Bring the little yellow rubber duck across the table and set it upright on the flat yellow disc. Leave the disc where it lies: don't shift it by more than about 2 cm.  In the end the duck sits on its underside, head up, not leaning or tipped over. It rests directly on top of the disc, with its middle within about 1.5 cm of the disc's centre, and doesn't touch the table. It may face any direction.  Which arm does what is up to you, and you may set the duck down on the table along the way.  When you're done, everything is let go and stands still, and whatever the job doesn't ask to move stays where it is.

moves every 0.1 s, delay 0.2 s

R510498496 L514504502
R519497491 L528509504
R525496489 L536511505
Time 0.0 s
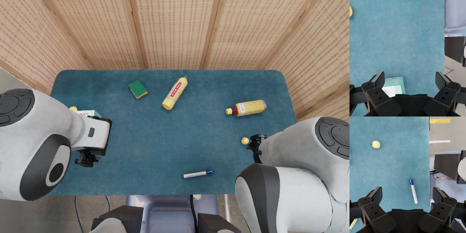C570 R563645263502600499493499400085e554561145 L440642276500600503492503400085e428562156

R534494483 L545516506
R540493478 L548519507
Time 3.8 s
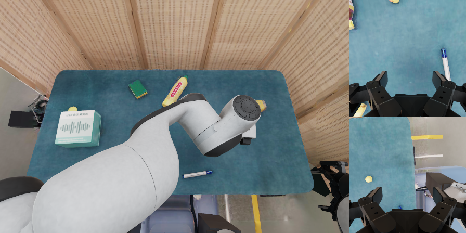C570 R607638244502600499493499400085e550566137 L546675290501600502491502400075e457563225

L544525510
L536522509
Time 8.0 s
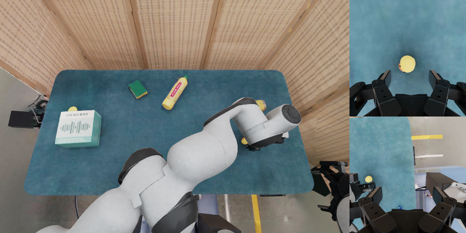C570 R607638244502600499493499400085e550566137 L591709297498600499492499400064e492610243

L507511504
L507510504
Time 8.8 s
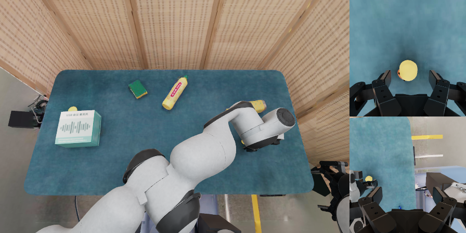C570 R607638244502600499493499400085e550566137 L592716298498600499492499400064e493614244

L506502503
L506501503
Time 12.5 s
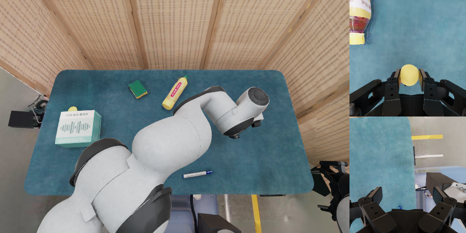C570 R607638244502600499493500400085e550566137 L564699308500600498519498402030e475588245

L454491499502490500490
L453491499502489500490
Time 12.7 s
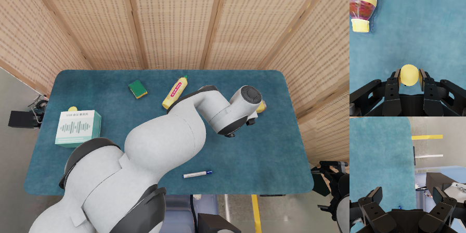C570 R607638244502600499493500400085e550566137 L558699309499600498523498403030e472585244

L452491499502488499490
L448491500502488499490
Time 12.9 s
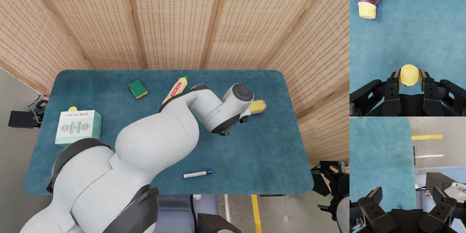C570 R607638244502600499493500400085e550566137 L551698310499600498527498404030e470582243

L455492499502489499490
L454492499502489500490
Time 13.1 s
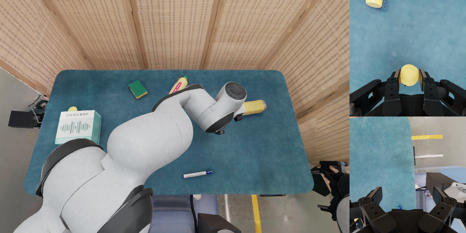C570 R607638244502600499493500400085e550566137 L546698312499600498531498405030e467580243

L453492499503489500490
L449492500503488500490
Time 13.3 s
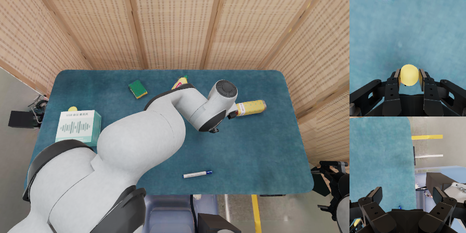C570 R607638244502600499493500400085e550566137 L539698313499600498535498406030e464578242

L457492498502489499490
L455491499502489499490
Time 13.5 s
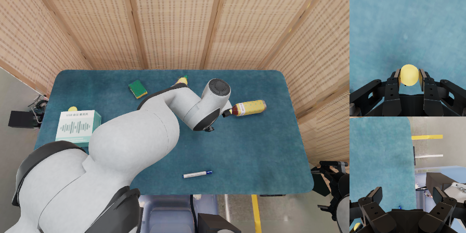C570 R607638244502600499493500400085e550566137 L533697314499600498539499408030e462576241

L454491500502489499490
L450492501502488499490
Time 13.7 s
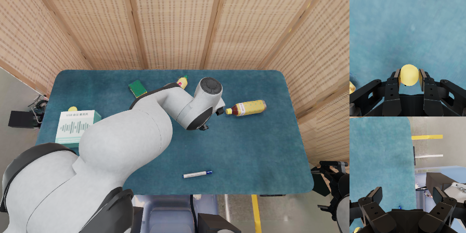C570 R607638244502600499493500400085e550566137 L527697315499600498543499410030e460574240

L458492499502490499490
L456492499502490499490
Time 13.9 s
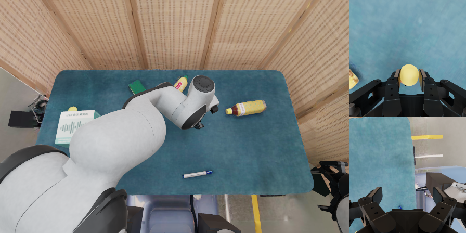C570 R607638244502600499493500400085e550566137 L521696317499600498547499412030e457572239

L455492499502490499490
L451492500502489500490
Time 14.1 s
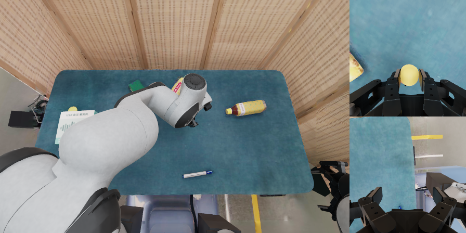C570 R607638244502600499493500400085e550566137 L515696318499600498551499414030e455571238

L458493499502491500490
L457493499502491499490
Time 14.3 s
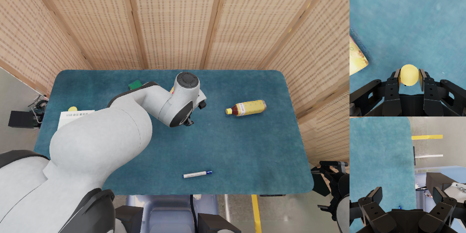C570 R607638244502600499493500400085e550566137 L509696319499600498555499417030e453569238

L457493499503491499490
L452493500502490499490
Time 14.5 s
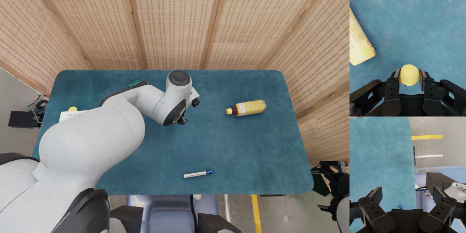C570 R607638244502600499493500400085e550566137 L502695321499600498559499419030e451568237

L459493499502492499490
L458493499502491499490
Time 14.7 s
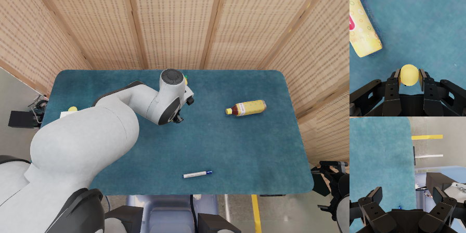C570 R607638244502600499493500400085e550566137 L497695322499600498562499422030e450567236

L457493500502491499490
L453493501502490499490
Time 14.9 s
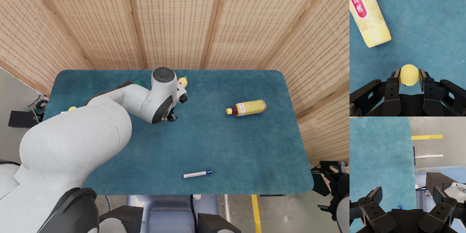C570 R607638244502600499493500400085e550566137 L490695323499600498566499425030e448567236

L461493499502492499490
L459493499503492499490
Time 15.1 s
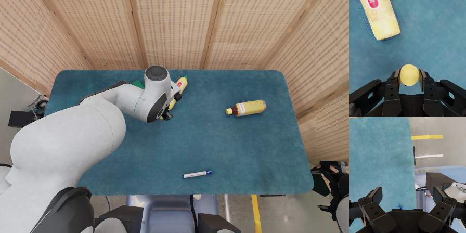C570 R607638244502600499493500400085e550566137 L485694324499600498569499427030e446566235

L459493500503491499490
L455493500502490499490
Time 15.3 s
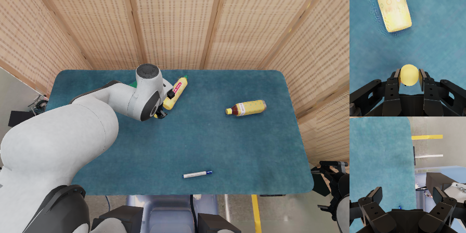C570 R607638244502600499493500400085e550566137 L478694326499600498572499430030e445565235

L462494499502492499490
L460494499502491499490
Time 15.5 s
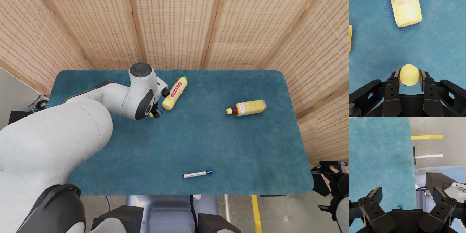C570 R607638244502600499493500400085e550566137 L472693327499600498575500433030e443565234

L459493499502491499490
L455493500502490499490
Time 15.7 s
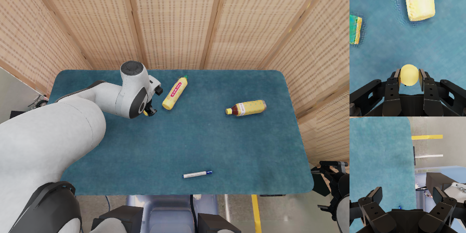C570 R607638244502600499493500400085e550566137 L466693328499600498577500437030e442565234

L463493499502492499490
L461494499502491499490
